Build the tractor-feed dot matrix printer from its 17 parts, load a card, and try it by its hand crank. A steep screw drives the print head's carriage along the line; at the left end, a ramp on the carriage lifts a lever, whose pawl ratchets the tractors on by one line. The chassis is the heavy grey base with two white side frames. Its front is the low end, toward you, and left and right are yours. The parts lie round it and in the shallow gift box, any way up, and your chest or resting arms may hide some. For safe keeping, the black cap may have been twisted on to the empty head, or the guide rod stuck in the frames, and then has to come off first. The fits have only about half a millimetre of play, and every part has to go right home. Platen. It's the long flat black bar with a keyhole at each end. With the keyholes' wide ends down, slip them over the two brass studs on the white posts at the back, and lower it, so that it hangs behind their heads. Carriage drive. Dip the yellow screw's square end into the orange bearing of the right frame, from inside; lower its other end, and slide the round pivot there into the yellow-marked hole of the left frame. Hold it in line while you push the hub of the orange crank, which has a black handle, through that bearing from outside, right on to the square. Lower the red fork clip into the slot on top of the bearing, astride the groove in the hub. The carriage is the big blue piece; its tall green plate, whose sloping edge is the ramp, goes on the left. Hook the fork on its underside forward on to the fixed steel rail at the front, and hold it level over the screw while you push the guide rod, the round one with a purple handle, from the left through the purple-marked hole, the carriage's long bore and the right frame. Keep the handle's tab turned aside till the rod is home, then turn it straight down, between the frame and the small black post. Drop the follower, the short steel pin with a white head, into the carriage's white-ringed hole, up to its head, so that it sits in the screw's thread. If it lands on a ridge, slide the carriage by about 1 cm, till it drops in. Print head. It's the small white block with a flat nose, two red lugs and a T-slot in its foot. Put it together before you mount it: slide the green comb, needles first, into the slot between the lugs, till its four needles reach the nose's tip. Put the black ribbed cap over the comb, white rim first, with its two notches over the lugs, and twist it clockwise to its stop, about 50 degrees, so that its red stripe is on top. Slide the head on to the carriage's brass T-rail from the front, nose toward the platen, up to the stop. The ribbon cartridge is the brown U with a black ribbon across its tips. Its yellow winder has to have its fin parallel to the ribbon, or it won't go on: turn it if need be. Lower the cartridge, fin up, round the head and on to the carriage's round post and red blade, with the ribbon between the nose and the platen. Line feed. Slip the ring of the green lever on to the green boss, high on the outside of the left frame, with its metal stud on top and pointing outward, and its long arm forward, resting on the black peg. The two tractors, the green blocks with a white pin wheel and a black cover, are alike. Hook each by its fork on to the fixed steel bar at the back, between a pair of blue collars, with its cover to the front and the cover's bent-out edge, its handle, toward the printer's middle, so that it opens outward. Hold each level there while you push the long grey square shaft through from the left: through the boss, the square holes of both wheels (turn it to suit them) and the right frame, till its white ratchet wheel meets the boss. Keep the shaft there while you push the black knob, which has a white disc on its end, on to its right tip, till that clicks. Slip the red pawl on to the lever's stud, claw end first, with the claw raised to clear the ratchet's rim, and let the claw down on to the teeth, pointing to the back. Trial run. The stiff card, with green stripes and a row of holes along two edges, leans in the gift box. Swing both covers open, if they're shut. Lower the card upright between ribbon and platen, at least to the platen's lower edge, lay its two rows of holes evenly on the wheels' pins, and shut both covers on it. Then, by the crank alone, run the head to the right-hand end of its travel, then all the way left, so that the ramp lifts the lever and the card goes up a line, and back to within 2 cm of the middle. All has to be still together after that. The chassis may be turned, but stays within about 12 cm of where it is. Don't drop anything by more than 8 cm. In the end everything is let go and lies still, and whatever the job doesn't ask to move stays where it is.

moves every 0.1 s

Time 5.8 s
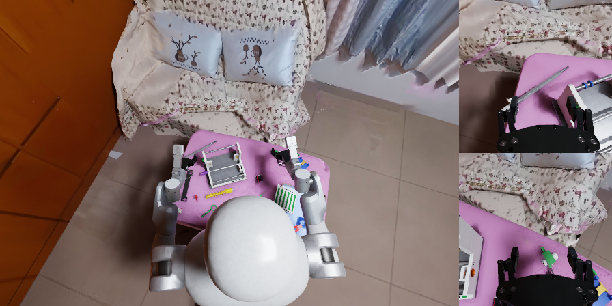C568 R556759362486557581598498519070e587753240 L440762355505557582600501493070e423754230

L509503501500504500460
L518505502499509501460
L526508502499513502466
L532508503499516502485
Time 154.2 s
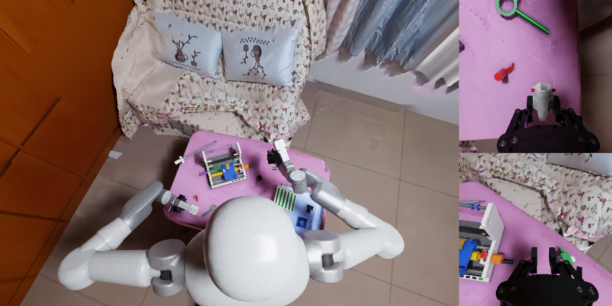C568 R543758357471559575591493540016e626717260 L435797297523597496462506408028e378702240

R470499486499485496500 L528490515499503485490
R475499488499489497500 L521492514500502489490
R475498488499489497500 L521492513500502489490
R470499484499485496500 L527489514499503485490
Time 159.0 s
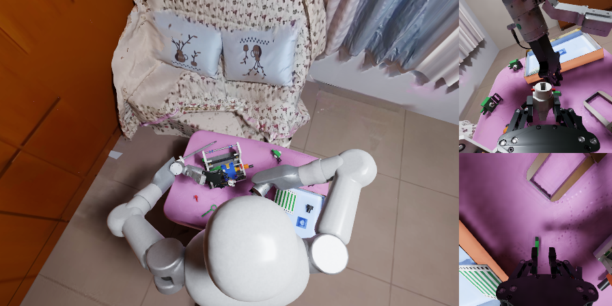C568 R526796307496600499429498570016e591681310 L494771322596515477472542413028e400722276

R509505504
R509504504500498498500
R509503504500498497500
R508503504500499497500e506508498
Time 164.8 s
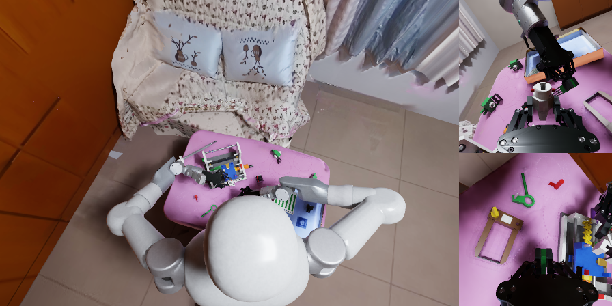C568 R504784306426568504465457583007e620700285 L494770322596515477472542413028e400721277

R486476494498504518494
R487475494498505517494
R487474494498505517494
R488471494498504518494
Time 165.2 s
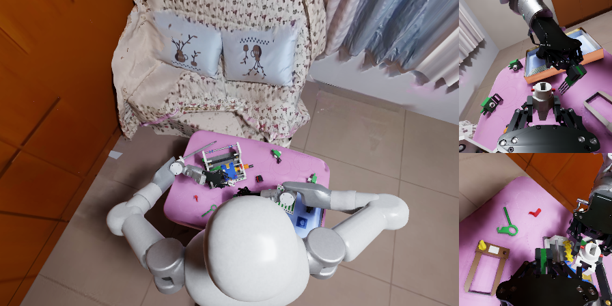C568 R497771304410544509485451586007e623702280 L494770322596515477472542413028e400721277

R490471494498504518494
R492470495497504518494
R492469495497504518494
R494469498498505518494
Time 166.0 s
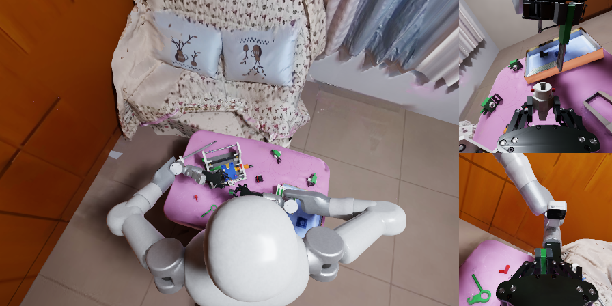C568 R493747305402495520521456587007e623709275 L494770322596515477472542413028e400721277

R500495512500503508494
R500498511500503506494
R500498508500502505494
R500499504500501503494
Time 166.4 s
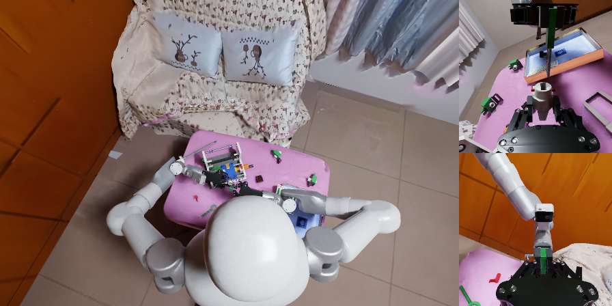C568 R493746309404487524527458587007e621712276 L494770322596515477472542413028e400721277

R500501504
R500503504
R500504505500500502494
R500504504
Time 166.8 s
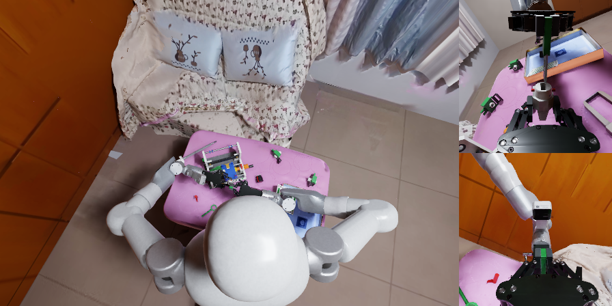C568 R493748311404485524528459587007e620713277 L494770322596515477472542413028e400721277

R500503502
R500500501
hold
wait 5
R500498500500502500494
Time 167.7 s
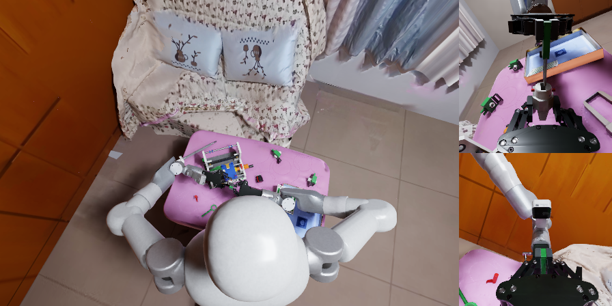C568 R493748311404485525529459586007e620714278 L494770322596515477472542413028e400721277

R501498500
R501502500
R500506502
R500507503
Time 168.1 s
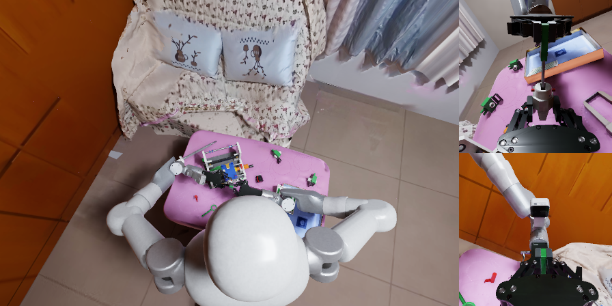C568 R493748312405485526530459586007e620714277 L494770322596515477472542413028e400721277

R500506502
R500506502
R500508503
R500509503
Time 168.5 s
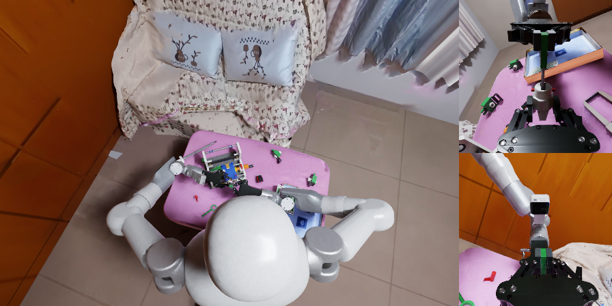C568 R493751313405485526530459586007e618715278 L494770322596515477472542413028e400721277

R500508502
R500507502
R500507503
R500508503
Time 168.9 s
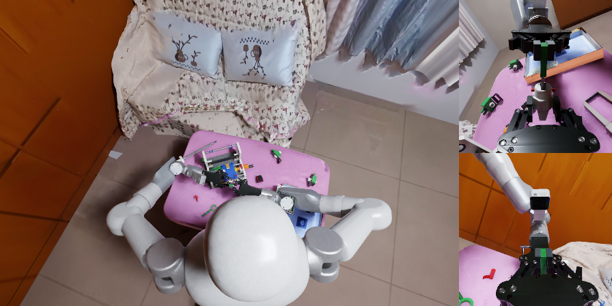C568 R493753314405485526530458586007e617716279 L494770322596515477472542413028e400721277

R500507502
R500507502
R500508502
R500508503
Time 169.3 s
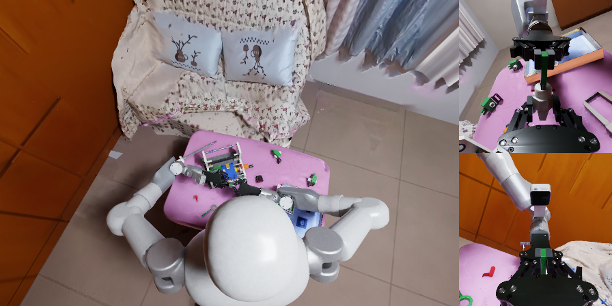C568 R493756315405485526530459586007e616718280 L494770322596515477472542413028e400721277

R501507503
R500505502
R499505501
R499503502
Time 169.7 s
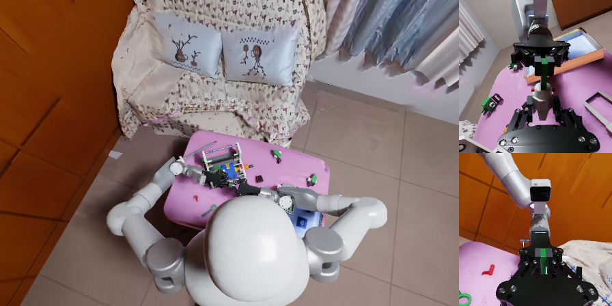C568 R492757316405485526530459586007e615719280 L494770322596515477472542413028e400721277

R500502502
R502502501
R503502501
R501504501
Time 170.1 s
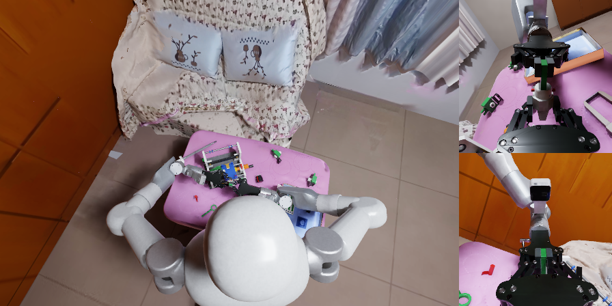C568 R493758316405485525530459586007e615719280 L494770322596515477472542413028e400720277

R500506502
R500507503
R500507503
R500508504
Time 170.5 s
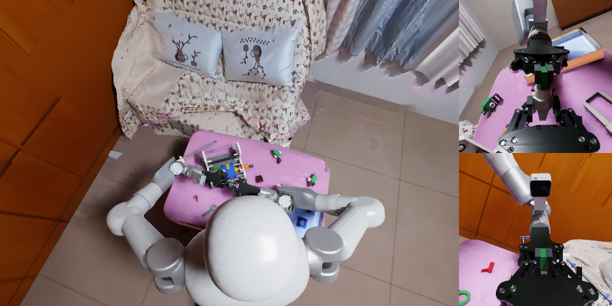C568 R492760317405485526530459586007e614720281 L494770322596515477472542413028e400720277

R500508504
R501505502
R501502501
R501502501
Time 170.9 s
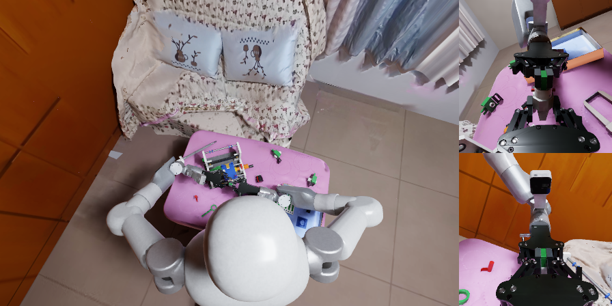C568 R492761318405485525530459586007e613721281 L494770322596515477472542413028e400720277

R501502501
R501502501
R501502501
R501502501
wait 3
R501501500
hold
R500500500
hold
R500500500500500500514
R500500500500500500513
R500500500500500500510
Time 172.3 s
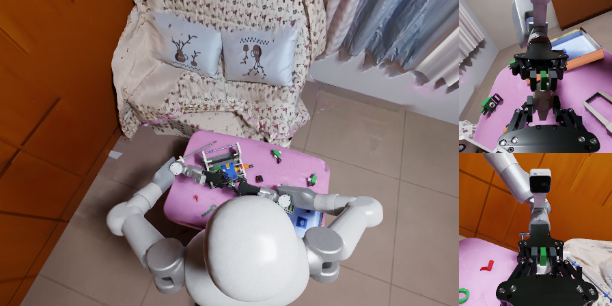C568 R492761318405485526530459586017e613721281 L494770322596515477472542413028e400720277

hold
hold
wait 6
R500493496
R500488494
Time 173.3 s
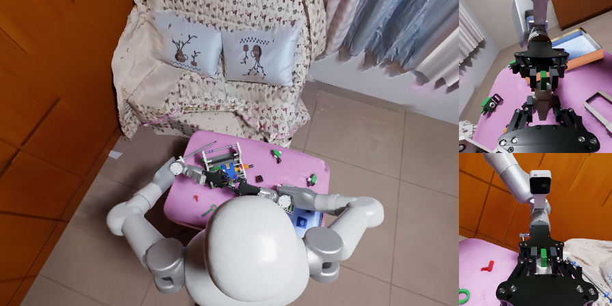C568 R492760317405485526530459586018e614720280 L494770322596515477472542413028e400720277

R503480490499500500500
R505475488498501500500
R512483492494505498526
R518495498491507497526
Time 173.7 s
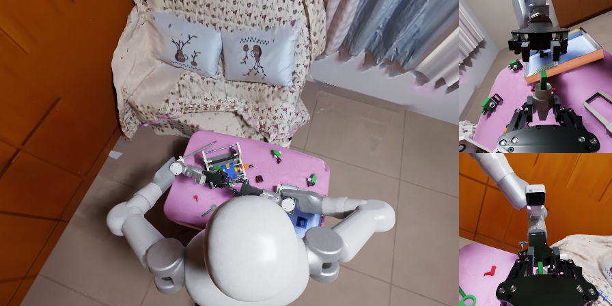C568 R496753315406489532534464587034e620714277 L494770322596515477472542413028e400720277

R522505502488509497517
R522510505487511496500
R521514507486512496500
R519515509487512496500
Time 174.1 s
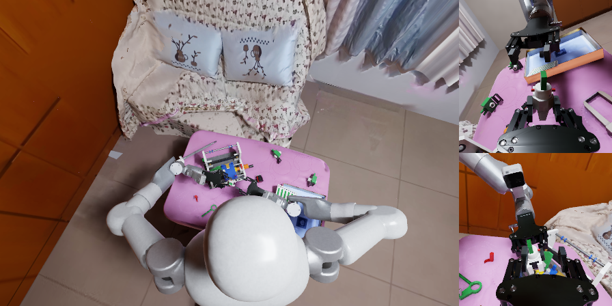C568 R505758318412501548547478586043e625710271 L494770322596515477472542413028e400720277

R516518509487512496500
R514519510487512497500
R513520510488512497500
R513521510488513496500
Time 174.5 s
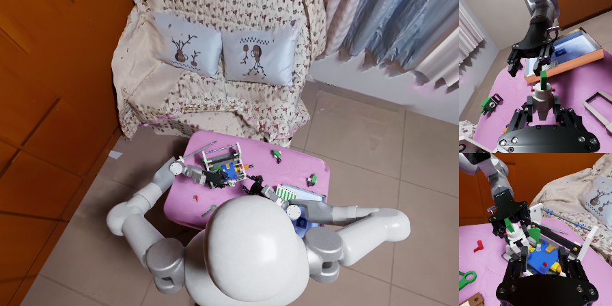C568 R512766323423516562562491578043e626710269 L494770322596515477472542413028e400720277

R513521508488513496500e500506494
R511520508489512496500e499508495
R513521507489512496500
R513521506489513496500
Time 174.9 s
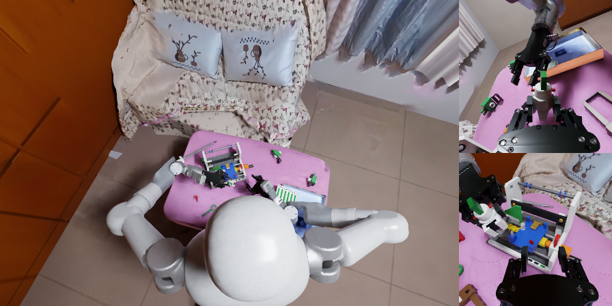C568 R518776327438532572575498566043e625712268 L494770322596515477472542413028e400720277

R514521505489513496500
R513520504488512496500
R515520504488512495500
R515518503489512495500
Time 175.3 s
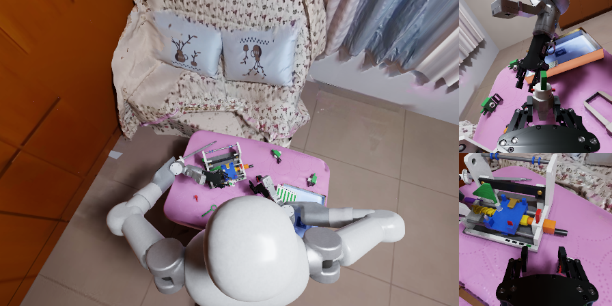C568 R526786329456549575587503550043e624714269 L494770322596515477472542413028e400720277

R515518502490512495500
R514516501491511496500
R508510500494507498500
R507508500495506498500
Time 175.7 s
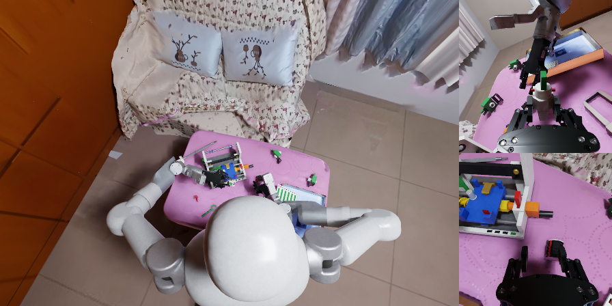C568 R531792329469560574593503537043e622716270 L494770322596515477472542413028e400720277

R508509500494506497500
R506508500495505498500
R505505501497504498500
R504504501497503499500
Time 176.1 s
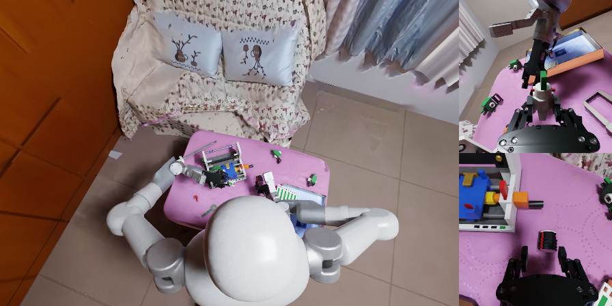C568 R535795328476567571595502530043e621717271 L494770322596515477472542413028e400720277

R503504500497503499500
R504504501498504499500
R503504501498504499500
R504505500497503499500
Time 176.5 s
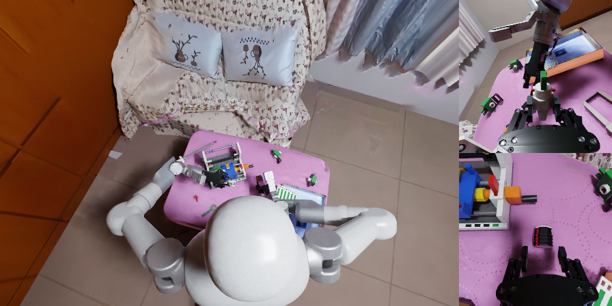C568 R536797328481570569597502525043e621718271 L494770322596515477472542413028e400720277

R502502500e499504497
Re500504496
hold
hold
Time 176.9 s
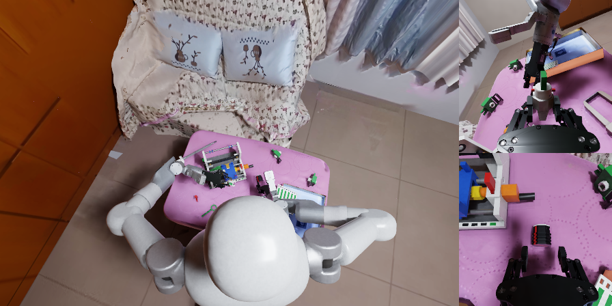C568 R537798328482571568597501524043e621719270 L494770322596515477472542413028e400720277

hold
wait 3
R499506503
R498511506
R497517510
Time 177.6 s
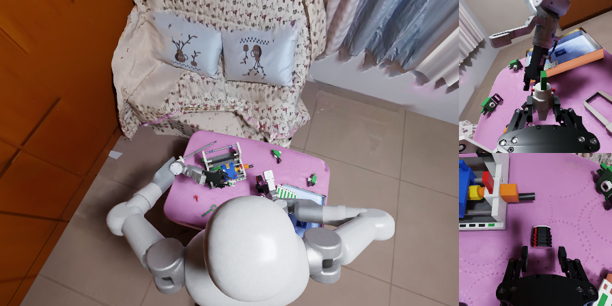C568 R537801330482571568597501524043e620720271 L494770322596515477472542413028e400720277

R496518511
R497515509
R498512507
R498511506
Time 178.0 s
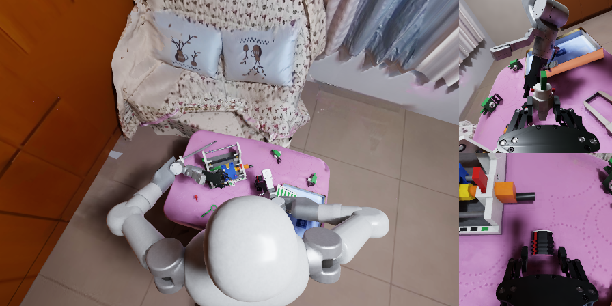C568 R536806333482571568597501524043e617723272 L494770322596515477472542413028e400720277

R498509505
R498508504
R499506503
R499506503
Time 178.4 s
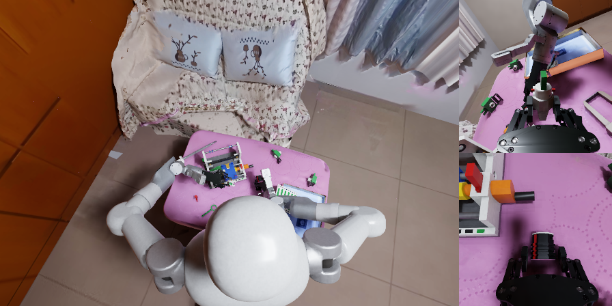C568 R535809334482571568597501524043e616724273 L494770322596515477472542413028e400720277

R498506504
R498506504
R499504503
R500502501
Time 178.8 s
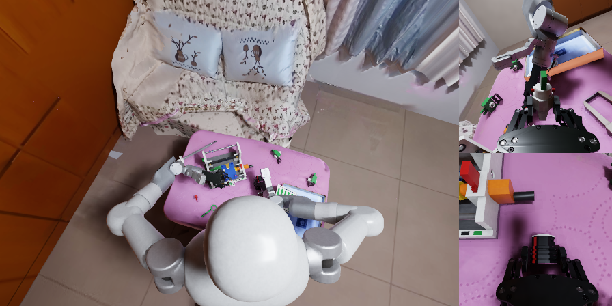C568 R535811336482571568597501524043e615725274 L494770322596515477472542413028e400720277

hold
R499500500500501500460
R499500501500501500460
R500500501500501500466
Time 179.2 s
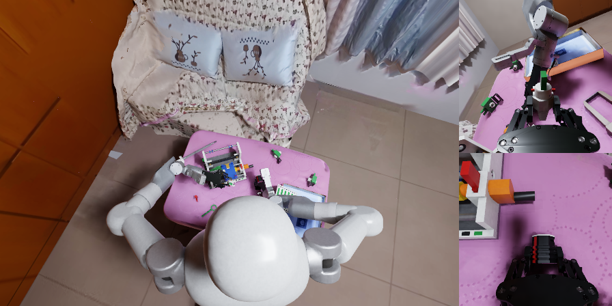C568 R535811336482571569597501524035e614726274 L494770322596515477472542413028e400721277

R501500501500500500466
R500500500500500500466
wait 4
L501500504503498499490
L502501508507496498490
R500492500 L502500512511493497490
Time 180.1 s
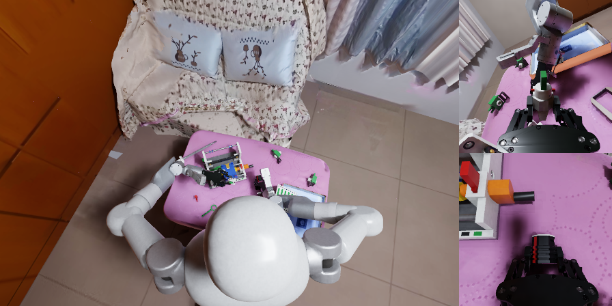C568 R535811335482571568597501524035e615725274 L495771325597515482477549416028e400721276

R500483500 L502500515513491497490
R493473500499501503490 L501499517513491496490
R487467499497501506490 L501499517514491496490
R478469497495501510490 L500498516513491496490e501517483
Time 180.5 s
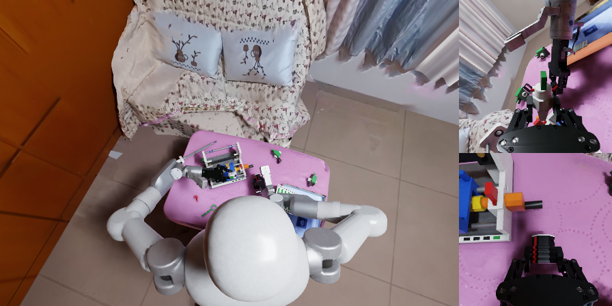C568 R531801334479572566597508522035e616723274 L495771332599513498490566426028e399724272

R474473497495501513490 L499496513512491496490e502517482
R478480497496500510490 L499497509508493496490
R479481497495501510490 L498496508508494497490
R474478496493501513490e500503497 L497495512511493497490
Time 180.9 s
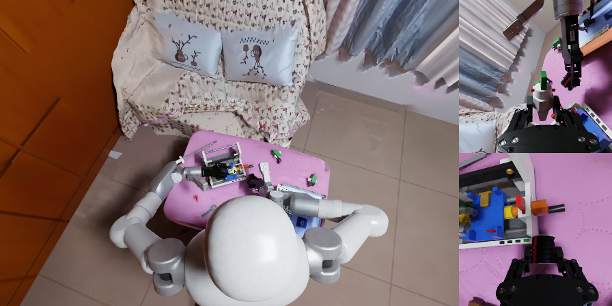C568 R521793332468573560595526519035e617722274 L494769337599508510500577436028e399729267

R479481498496501511490e500504496 L498496508508494497490
R480482496495500511490 L497495507509494497490
R475480493493500514490 L495493510513492496490
R483483499496500510490 L497495506508494497490
